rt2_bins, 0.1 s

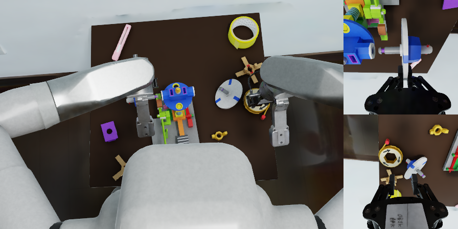R 360 -226 193, 9 -1 -100, -15 99 -2, 29. L 413 94 194, 25 3 -97, -12 99 0, 6. Camera 10 23 1291, 28 -1 -96, -3 -100 0

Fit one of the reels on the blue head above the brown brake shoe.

0 128 128 128 128 128 128 147 127 127 127 127 129 129 255
